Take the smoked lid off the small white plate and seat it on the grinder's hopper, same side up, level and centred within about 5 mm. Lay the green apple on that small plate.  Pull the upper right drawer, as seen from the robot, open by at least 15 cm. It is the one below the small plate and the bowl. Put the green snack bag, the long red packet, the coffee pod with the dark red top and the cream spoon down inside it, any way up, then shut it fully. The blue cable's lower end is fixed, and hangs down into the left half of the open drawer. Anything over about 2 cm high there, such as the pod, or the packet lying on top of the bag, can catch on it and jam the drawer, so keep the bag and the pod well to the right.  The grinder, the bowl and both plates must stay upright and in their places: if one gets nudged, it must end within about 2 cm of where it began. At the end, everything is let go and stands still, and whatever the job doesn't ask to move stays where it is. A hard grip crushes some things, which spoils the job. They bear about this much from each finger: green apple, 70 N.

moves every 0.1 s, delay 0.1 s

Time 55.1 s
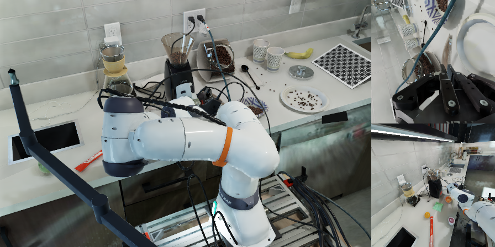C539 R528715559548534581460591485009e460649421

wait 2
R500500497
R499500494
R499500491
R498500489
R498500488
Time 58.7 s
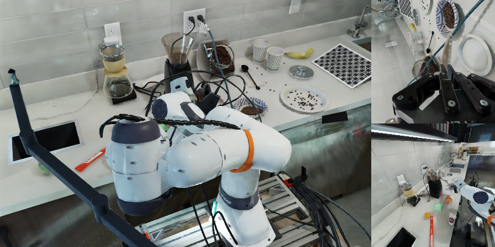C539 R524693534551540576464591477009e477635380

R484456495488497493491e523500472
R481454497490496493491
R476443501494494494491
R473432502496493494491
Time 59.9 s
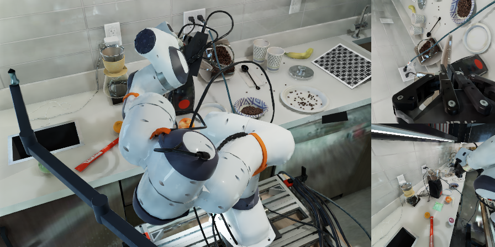C539 R506646530536555576475584452009e495626365

R474446532503490496491
R477455543502491496491
R478462556503490497491
R479465565503489497491
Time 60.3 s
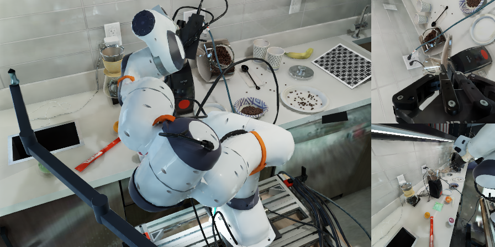C539 R500638537530555578480584449009e494619371

R478469570503489498491
R475472573503488498491
R474473571504488498491
R474473568504488498491
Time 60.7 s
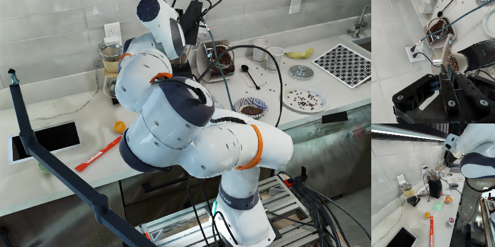C539 R497635553523555580484583447009e491606386

R478475557504490498491
R482477548504492498491
R485480539505494498491
R488482534506495497491
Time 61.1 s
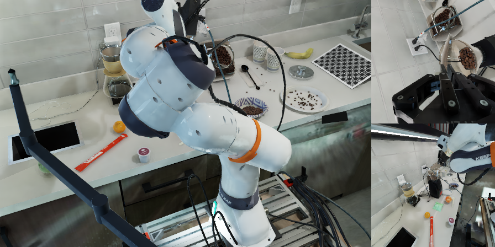C539 R494636565518557580486582445009e491597399

R490483531506495497491
R492484530506496496491
R493484528506496496491
R493483527506496496491
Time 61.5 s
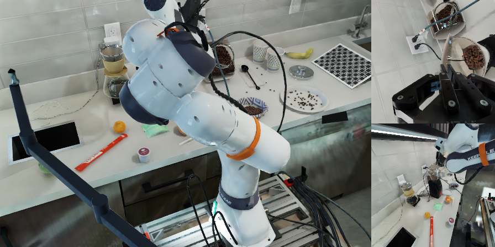C539 R494638571517557581486582445009e491594405

R493481523506496496491
R493480518505497496491
R494480515505497496491
R495480513505497496491
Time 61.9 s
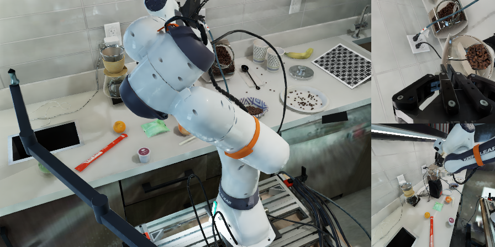C539 R494638573517556581486583446009e491593408

R495480513505497496491
R495480513505497496491
R495482511504498497491
R497486508503499498491
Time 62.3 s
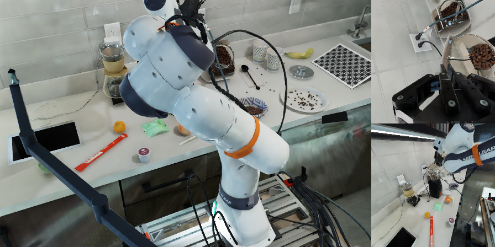C539 R493634576517553583489585448009e491593409

R497493504
R497498501
R498501499
R499501498
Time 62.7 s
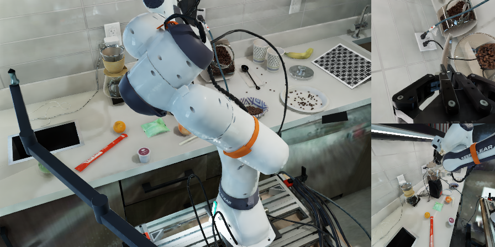C539 R492633577517552584490585449009e490593410

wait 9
R501503498
R502506498
R502509497
R502510497
R501509497
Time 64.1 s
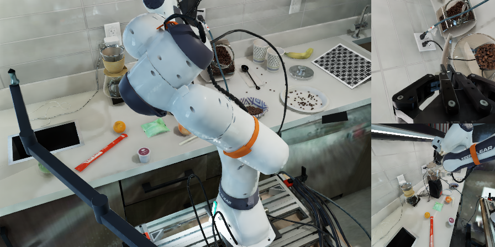C539 R493634576517553583490585448009e490593410

R500507497
R499506496
R498506496
R498505496
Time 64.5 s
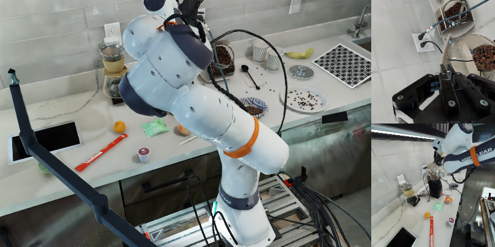C539 R493636576517553583491585448009e490593410

R499505497
R499504497
R500503498
R500502498
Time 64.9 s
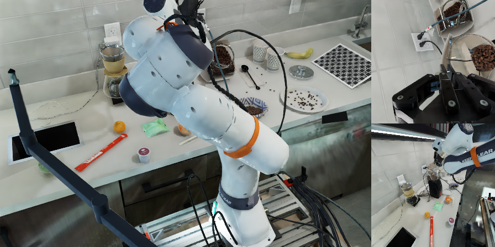C539 R493637575517553583491585448009e490593409

R500502498
R499502499
R499502499
hold
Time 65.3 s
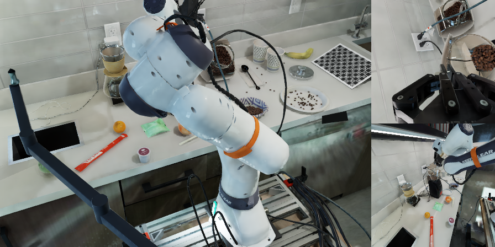C539 R493637575517552584491585448009e490593409

hold
hold
hold
hold
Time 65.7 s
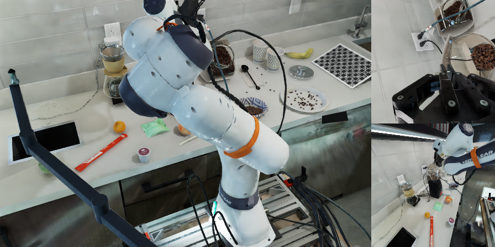C539 R493637575516552584490585449009e490594409

R500497505496500501535
R500494511493500501535
R500498510490500501534
R500500510488499502525
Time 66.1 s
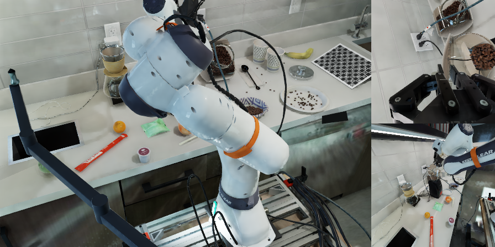C539 R492637575517554582489584447028e491593410

R501506507488499502518
R501510504488498502510
R500514499490498501500
R499516495491497500500
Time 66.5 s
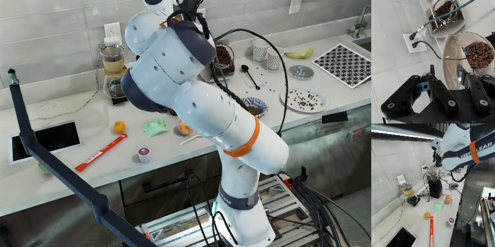C539 R492640575516561577486579440046e492592411

R497517490491497500500
R496520486491497500500
R496521483492497500500
R497520482494498500500
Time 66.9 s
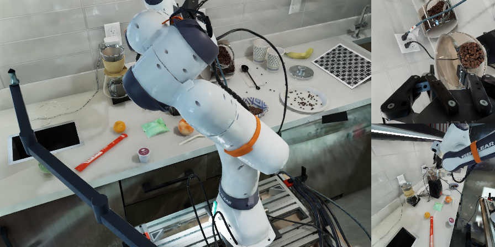C539 R491645572516565574486576436046e493591410

R498513482495498500500
R499505482496499500500
R500497484
R501493486
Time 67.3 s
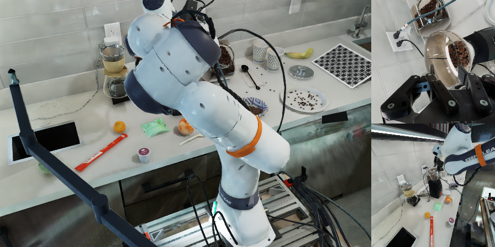C539 R490649568514567573487574434046e494591408

R502494490
R503495493
R505497500
R507498507
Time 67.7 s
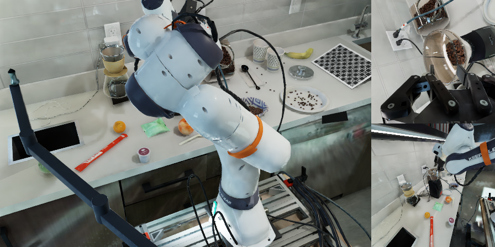C539 R489648566514567573487574434046e495591406

R507500509
R507502511
R505504511
R502504511
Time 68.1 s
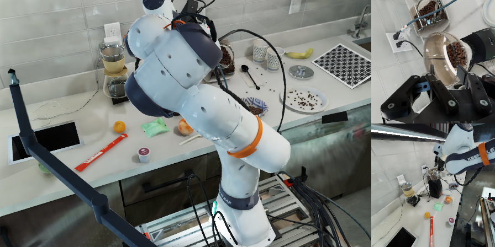C539 R491649567515567572486574434046e494591406

R500502510
R499499509
R498491505
R498485502
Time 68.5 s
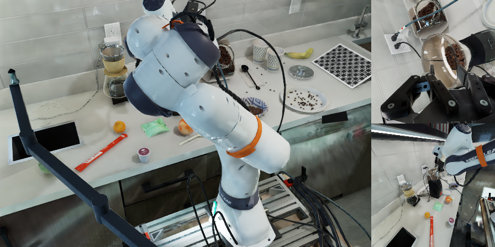C539 R491650567516568572487574434046e494591407

R496482490
R494481477
R489489461493500501511
R487497449488502502511
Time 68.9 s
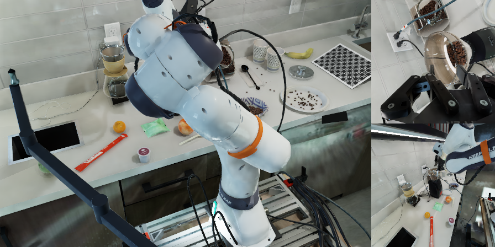C539 R489646564514569571486573433050e495592403

R485507445480505504525
R485513446475508505517
R486512455475509506526
R486509465477508506517
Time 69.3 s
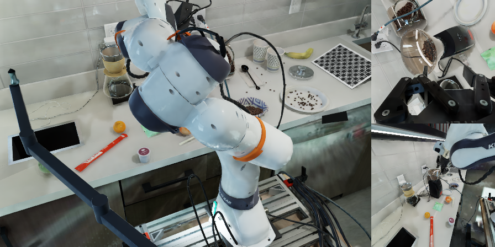C539 R484651547514583555479556420076e498593396

R490504477482506505512
R492502484486504504500
R495500492490502503500
R498498497493501503500
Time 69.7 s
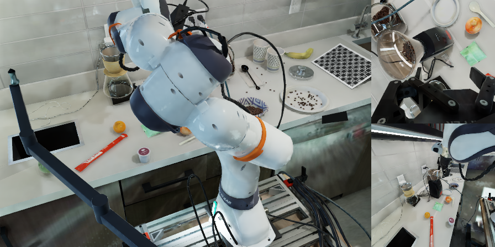C539 R481653541514589543473545415088e498592396

R500497500495501502500
R500496501495501502500
R500495500496501502500
R500495501496501502500
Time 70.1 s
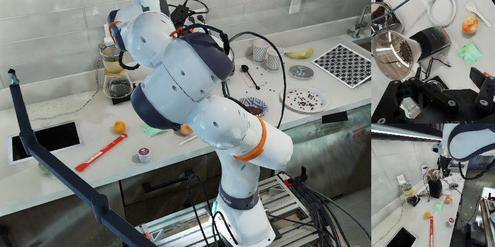C539 R481654541513590541473543414088e499591397

R501495502497501501500
R501497502
hold
hold
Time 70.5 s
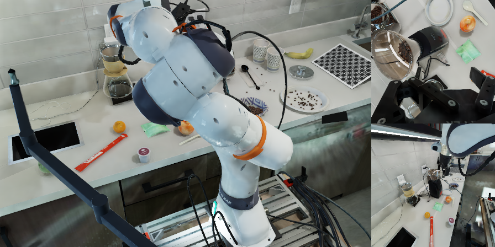C539 R481652541512592539471540413088e500590398

hold
hold
hold
hold
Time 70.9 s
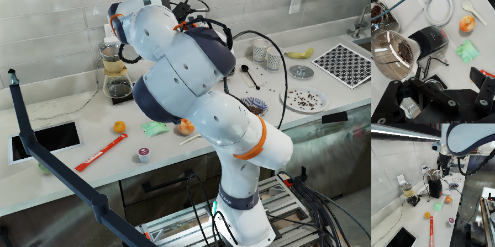C539 R481652541512592538471540413088e500590399

hold
hold
hold
hold
